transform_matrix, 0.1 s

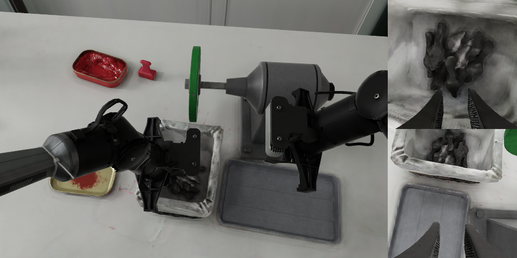R 311 -141 178, 12 47 -87, 99 4 16, 22. L 299 51 84, 28 -17 -94, -96 -9 -27, 23. Camera 1 -38 724, 53 6 -85, 10 -99 0
right matrix: -0.116 0.985 0.124 0.311 0.880 0.044 0.473 -0.141 0.461 0.165 -0.872 0.178; gripper: 0.022
left matrix: 0.041 -0.959 0.279 0.299 -0.981 -0.092 -0.173 0.051 0.192 -0.266 -0.945 0.084; gripper: 0.023

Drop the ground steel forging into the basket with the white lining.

right gripper: 0.023
left matrix: 0.048 -0.957 0.285 0.300 -0.980 -0.101 -0.174 0.052 0.196 -0.271 -0.943 0.086
